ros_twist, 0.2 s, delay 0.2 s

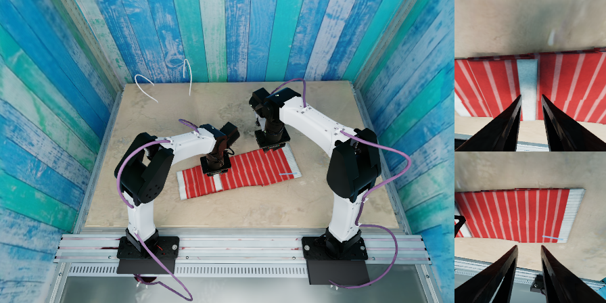R 312 -106 128, -1 -1 -100, 26 -96 1, 30. L 268 84 27, -1 1 -100, 24 -97 -1, 30. Camera -108 22 852, 49 2 -87, 1 -100 -2

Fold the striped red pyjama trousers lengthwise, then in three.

right_twist: {linear: {x: 0.000, y: 0.000, z: 0.000}, angular: {x: 0.00, y: 0.00, z: 0.00}}
right_gripper: {position: 0.030}
left_twist: {linear: {x: 0.000, y: -0.003, z: -0.006}, angular: {x: 0.01, y: -0.01, z: 0.00}}
left_gripper: {position: 0.000}
